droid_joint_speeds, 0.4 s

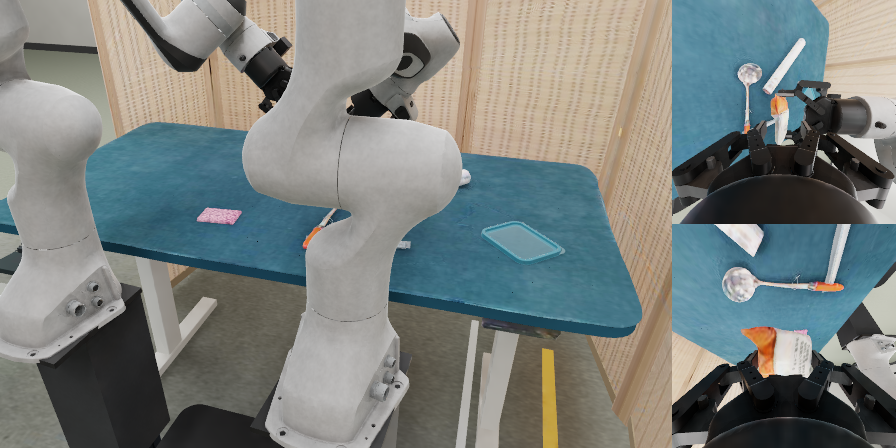R joints 5 -1 2 -142 60 126 6, 438 -55 185, -4 71 -71, -100 -5 1, 77. L joints -7 -8 -12 -144 -67 133 -19, 430 -20 235, 4 -70 -71, 6 -71 70, 55. Camera -536 -428 576, 82 30 -50, 34 -94 0

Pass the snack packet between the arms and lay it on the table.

[0.00, 0.00, 0.00, -0.01, 0.00, 0.00, 0.01, 0.09, -0.05, 0.13, -0.04, 0.04, -0.12, 0.10, 0.08, 0.35]
